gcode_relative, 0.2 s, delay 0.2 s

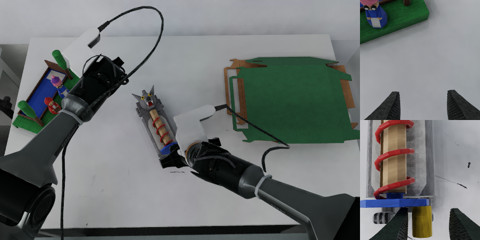R 273 0 93, 43 24 -87, 39 -92 -6, 35. L 422 216 157, 40 32 -86, 73 -67 9, 40. Camera 4 -3 850, 42 1 -91, 0 -100 -1

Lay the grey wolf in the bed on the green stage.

T1 G91 G1 X-4.7 Y-6.1 Z21.4 A0.1 B0.1 C-0.5 S34.1
T2 G91 G1 X0.3 Y-0.2 Z-0.1 A0.0 B0.0 C0.0 S39.9
